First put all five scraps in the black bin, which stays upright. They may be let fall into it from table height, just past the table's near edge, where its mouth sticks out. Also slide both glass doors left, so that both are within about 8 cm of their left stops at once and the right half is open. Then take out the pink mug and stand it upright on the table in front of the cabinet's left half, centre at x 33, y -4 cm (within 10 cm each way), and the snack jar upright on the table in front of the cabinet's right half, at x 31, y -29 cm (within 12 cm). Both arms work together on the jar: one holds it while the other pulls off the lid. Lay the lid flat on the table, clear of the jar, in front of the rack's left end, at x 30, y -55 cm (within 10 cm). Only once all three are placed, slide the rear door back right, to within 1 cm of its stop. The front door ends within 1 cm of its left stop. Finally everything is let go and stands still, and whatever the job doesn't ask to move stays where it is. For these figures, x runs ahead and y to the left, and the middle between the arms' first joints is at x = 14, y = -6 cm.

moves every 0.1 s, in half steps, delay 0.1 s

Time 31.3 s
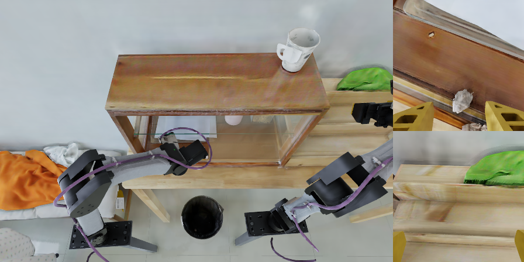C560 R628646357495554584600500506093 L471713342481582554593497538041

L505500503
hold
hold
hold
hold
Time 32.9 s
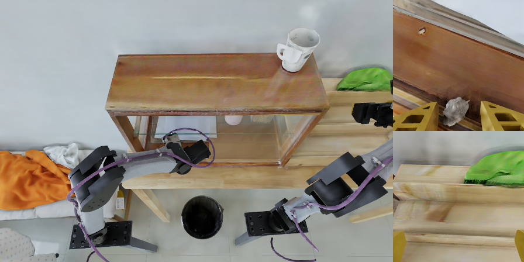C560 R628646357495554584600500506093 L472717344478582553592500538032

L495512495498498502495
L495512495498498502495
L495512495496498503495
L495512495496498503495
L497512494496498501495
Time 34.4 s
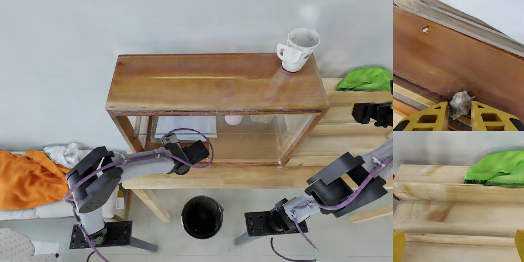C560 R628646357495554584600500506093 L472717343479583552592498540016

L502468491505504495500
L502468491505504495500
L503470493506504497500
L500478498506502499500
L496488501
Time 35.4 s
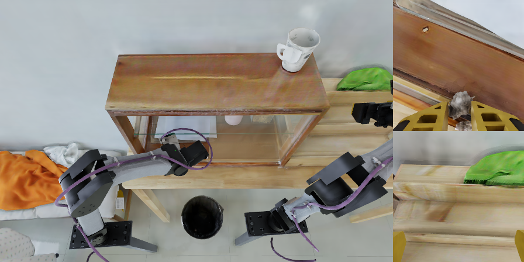C560 R628646357495554584600500506093 L473713342483582554592494538016

L496496503
L498496502
hold
hold
hold
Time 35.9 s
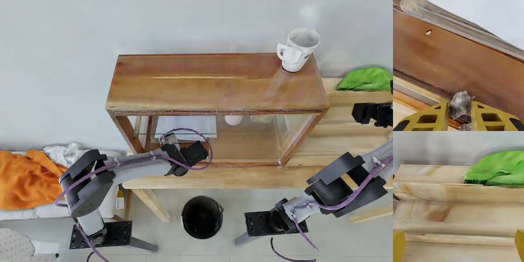C560 R628646357495554584600500506093 L472713342481582555592495538016

hold
L512496477500512498500
L524494455500522498500
L542498429497548496500
L558500418497566494500
L564510419495582493500
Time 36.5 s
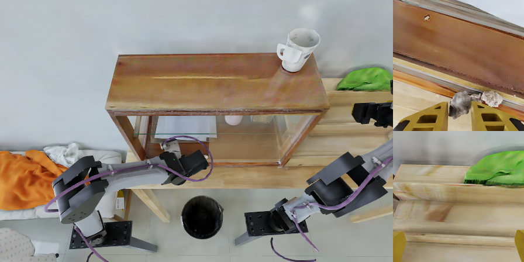C560 R628646357495554584600500506093 L473712333488581557597497525016

L573514423492590489500
L576518425490594488500
L577516425490598488500
L577516423489596486500
L575514421489596486500
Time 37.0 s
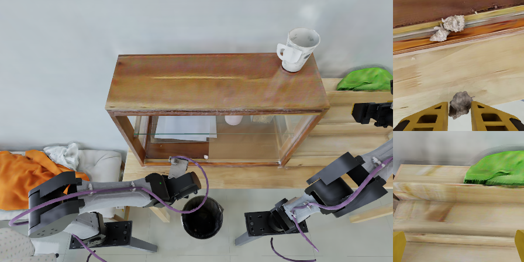C560 R628646357495554584600500506093 L478715319513584553598498479016

L570510430491584485500
L568502440493574483500
L564492462500572478500
L558484475507574474500
L550482485513574471500
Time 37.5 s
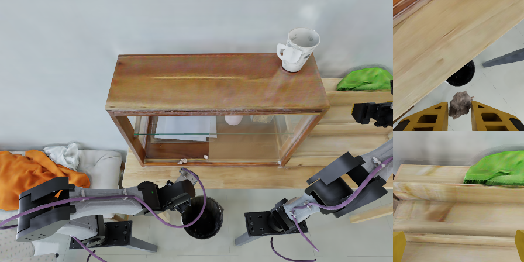C560 R628646357495554584600500506093 L484718308534586538578496438016

L548478495518572468500
L539482501519564472521
L531484502520558474521
L518474521518536474512
L508462541513518473500
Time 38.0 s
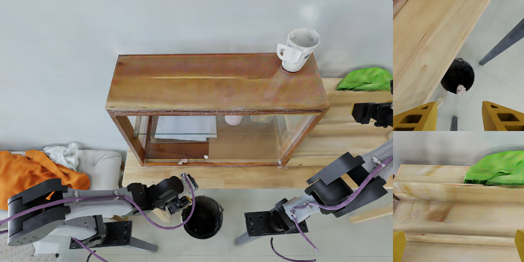C560 R628646357495554584600500506093 L483720307551581529550500413035

L488444579516498468500
L472434609520486466500
L466444624519480470500
L475456627516478477500
L514478595507492484500
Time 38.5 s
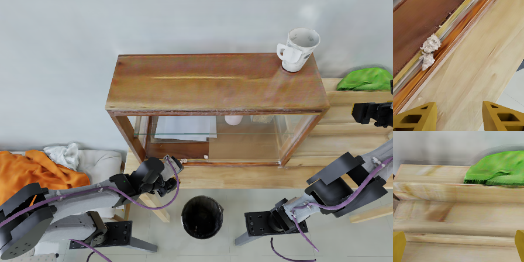C560 R628646357495554584600500506093 L472714326552574544562504421036

L548492570502504487500
L563486545501512486500
L555474532505512483500
L545470522507512480500
L542470521507512480500
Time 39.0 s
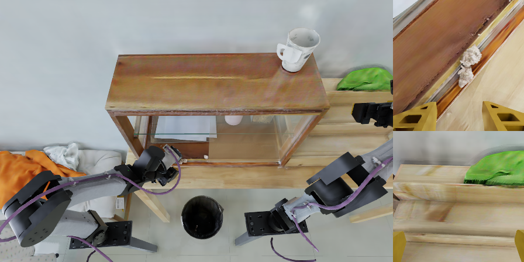C560 R628646357495554584600500506093 L471717334547576545566504425036

L542472521507510480500
L541470521507510482500
L536472520507508482500
L525478516506506487500
L516488509504504491500
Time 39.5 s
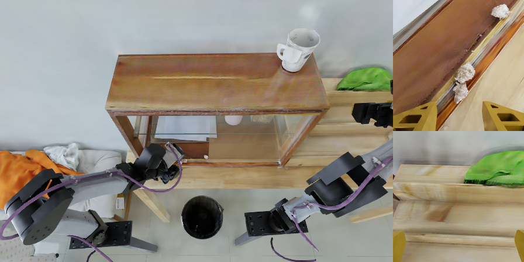C560 R628646357495554584600500506093 L475714336553572545563502423036

L509494504
L504498501
hold
hold
hold
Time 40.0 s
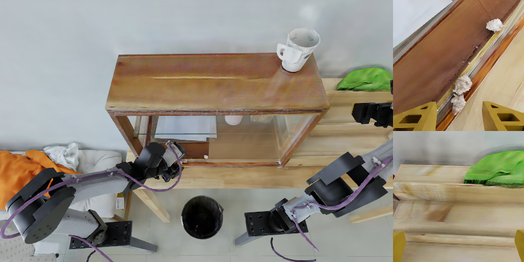C560 R628646357495554584600500506093 L477713337556570545562501422036

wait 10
L500510502496500503500
L503518506495500505500
L505522507495500507500
L507520507495500505500
L505514505497500505495
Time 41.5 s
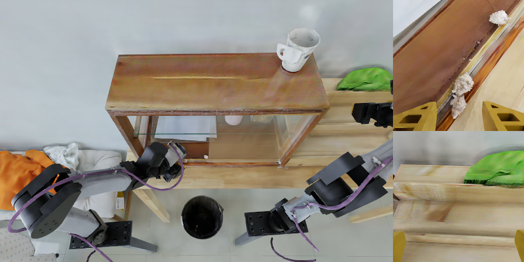C560 R628646357495554584600500506093 L477716337554572543562501422036

L503512504497500505495
L498512500497500505495
L496514499497500505495
L495512495497500505495
L495512495497500505495
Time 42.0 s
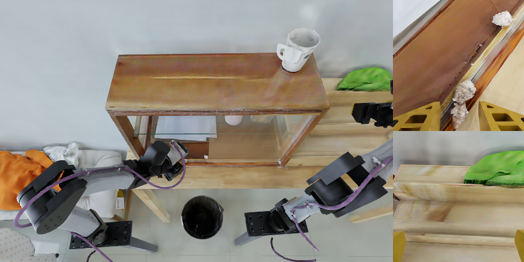C560 R628646357495554584600500506093 L478717338553573543562501422028

L495512495495500505495
L493514495495500505495
L495512493495500505495
L492512491495500505495
L492512491494500503495
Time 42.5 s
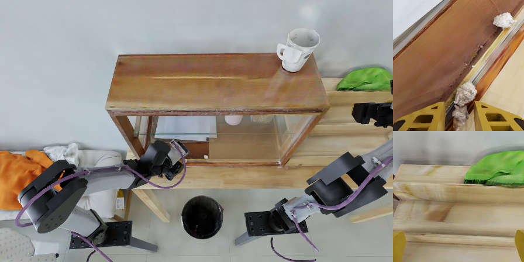C560 R628646357495554584600500506093 L478717339553573543562501422020

L493512493494500503495
L495508493496500503495
L495508495496500503495
L493508495496500503495
L493510493496500503495
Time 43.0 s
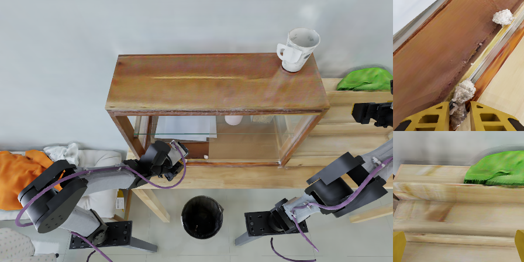C560 R628646357495554584600500506093 L478718338553573542562501422013

L495494493500500500495
L496478491502500498509
L497470486505502495500
L499460484509502492500
L502462491510502490500
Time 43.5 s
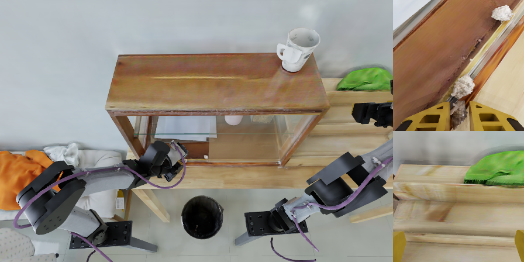C560 R628646357495554584600500506093 L477717337552574542562500421013

L505466495510502490500
L508472499510502490500
L508474499510502490500
L508472499510502490500
L510470500510502490500
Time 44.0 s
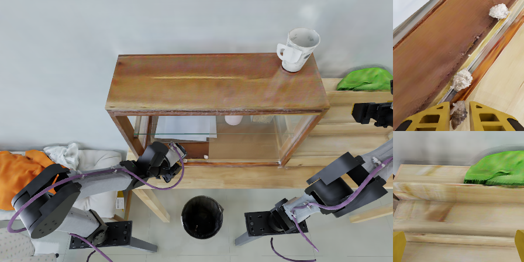C560 R628646357495554584600500506093 L476717336553574542562500421013

L513468504510502490500
L511476506509500492500
L507486507507500495500
L505494503
L503496504
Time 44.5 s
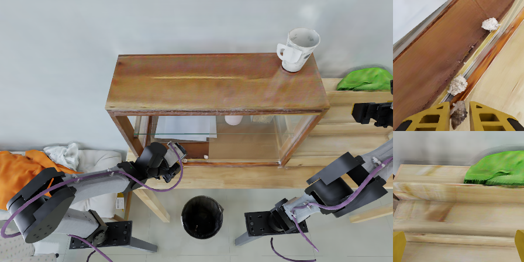C560 R628646357495554584600500506093 L478713336556570544561501421013

hold
hold
hold
hold
L502498479500504500500
L506496456500508498500
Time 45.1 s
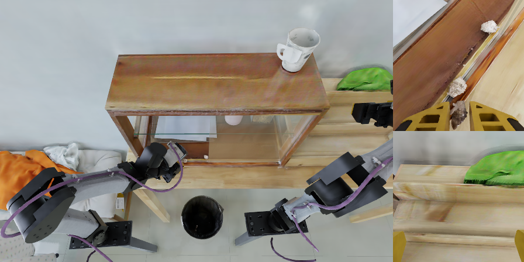C560 R628646357495554584600500506093 L478713336557570544561501421013

L514504422498508500500
L521514405494506503500
L530528397491504508500
L528536399490502510500
L518536419490498510500
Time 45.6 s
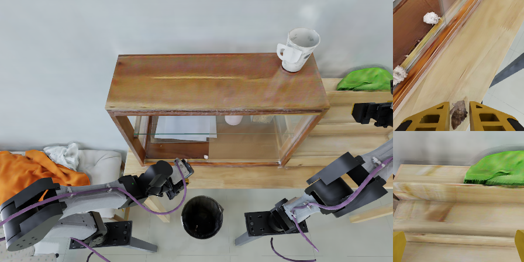C560 R628646357495554584600500506093 L485713318562569537551501414013

L507538440490496512500
L493534473492486512500
L484532493492480514500
L480530504494476513500
L481530506494476513500
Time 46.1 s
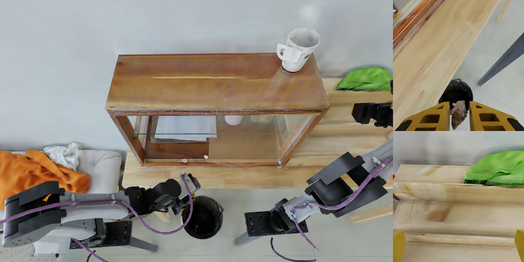C560 R628646357495554584600500506093 L489714307562570535550499413013

L484526503496480511532
L488524502496482511532
L480514524498478509518
L472506548499472506500
L456490592500458500500
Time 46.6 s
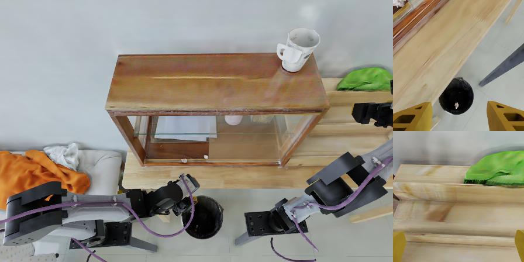C560 R628646357495554584600500506093 L488715308558570541559499419044

L442474627501446496500
L449472644501444496500
L466472645501448496500
L495490613498464500500
L507520580494476509500
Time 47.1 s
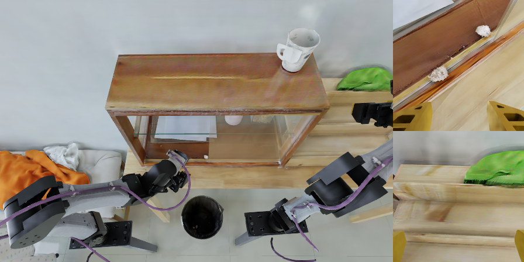C560 R628646357495554584600500506093 L480711329547567557578497438044

L506528542494488511500
L499520525496490509500
L491512518497492507500
L491510518497492505500
L491510516497492505500
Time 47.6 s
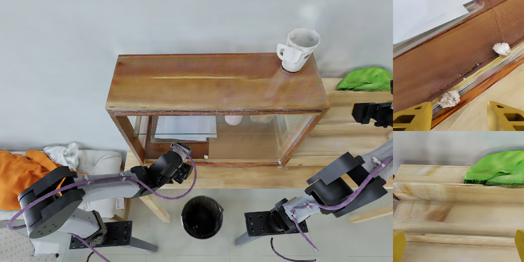C560 R628646357495554584600500506093 L482712336542569559583498444044

L491510516497492505500
L492508514497494505500
L495508507497496505500
L496506501
L496506499
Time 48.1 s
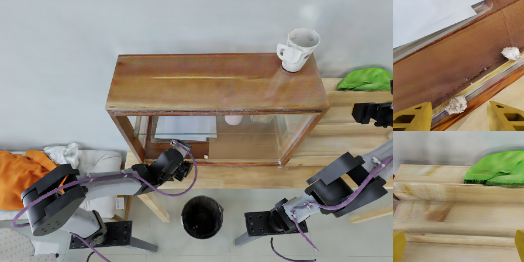C560 R628646357495554584600500506093 L482713339539570560584498446044

L498504498
hold
hold
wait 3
L503506504498500500500
L503514506496500503500
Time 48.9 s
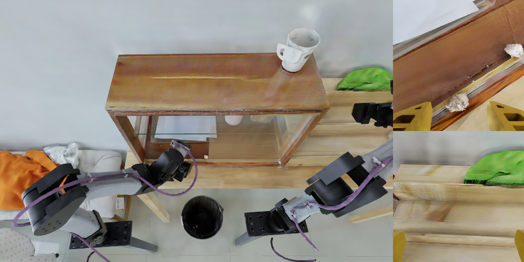C560 R628646357495554584600500506093 L481713339538571559585499447044

L503520507497498505500
L503522506497500505500
L503520504497500505495
L500514502496500503495
L500510500498500502495
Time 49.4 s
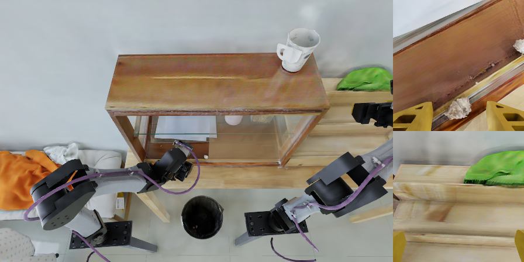C560 R628646357495554584600500506093 L482717340536573558585501447042

L497514496496500503495
L497512496496500503495
L499512494496502503495
L499512494496502501495
L499512492496502501495
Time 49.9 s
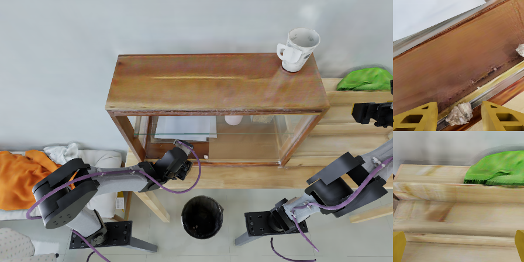C560 R628646357495554584600500506093 L482717341535573559586501448033

L499512492496502501495
L499512492496504501495
L500512490496504501495
L498512490496504501495
L498512490496504501495
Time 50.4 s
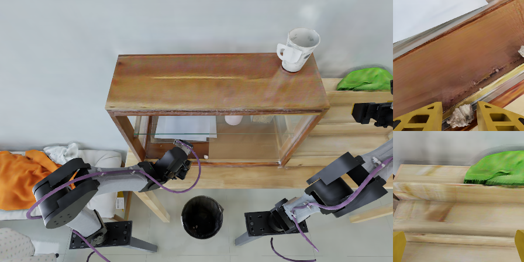C560 R628646357495554584600500506093 L482717341534573559586502449025

L498512490496502503495
L496512489494502503495
L494512489495502505495
L495498487496504501495
L497482484500504498495
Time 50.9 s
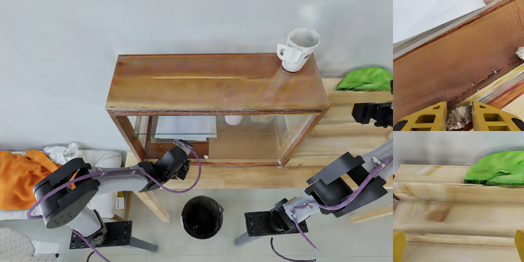C560 R628646357495554584600500506093 L482717341535572559586501448017

L496474480501504496495
L498464478505506493495
L497466484505504493495
L502466489507502493509
L507466495507502493500
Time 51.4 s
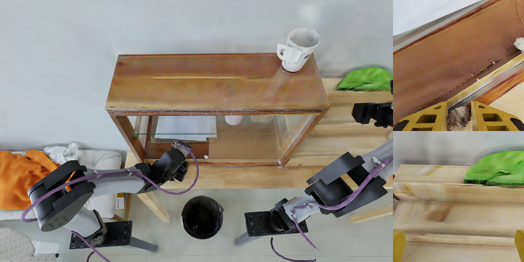C560 R628646357495554584600500506093 L481717339536573558585500447016

L507466497507502493500
L508464499509502492500
L508464499509502492500
L508468500507500495500
L506480501506500497500
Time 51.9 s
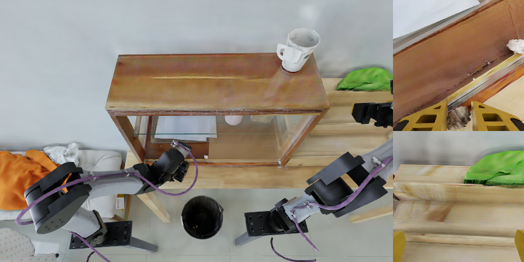C560 R628646357495554584600500506093 L481714338538572558584498446017

L502494502
L499496504
L499496504
L499496504
L499496504
L499496504
L499496504
L499496504
L501496504
